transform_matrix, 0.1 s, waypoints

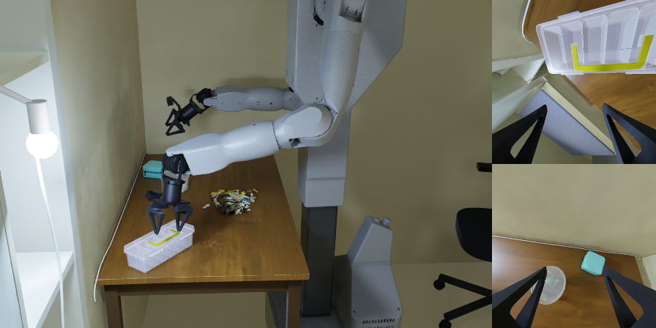R 603 -277 256, 78 -6 -62, 4 -99 14, 89. L 583 433 138, 15 22 -96, -73 -63 -26, 89. Base. Camera 490 1911 885, -9 -93 -34, -100 10 0
right matrix: 0.620 0.043 0.784 0.603 0.139 -0.989 -0.056 -0.277 0.773 0.143 -0.619 0.256; gripper: 0.089
left matrix: 0.669 -0.729 0.146 0.583 -0.740 -0.634 0.225 0.433 -0.072 -0.258 -0.963 0.138; gripper: 0.089
base: 0.000 0.000 0.000

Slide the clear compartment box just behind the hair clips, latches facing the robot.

right matrix: 0.619 0.042 0.784 0.603 0.138 -0.989 -0.057 -0.278 0.773 0.143 -0.618 0.257
left matrix: 0.655 -0.744 0.133 0.586 -0.748 -0.612 0.258 0.453 -0.110 -0.268 -0.957 0.144
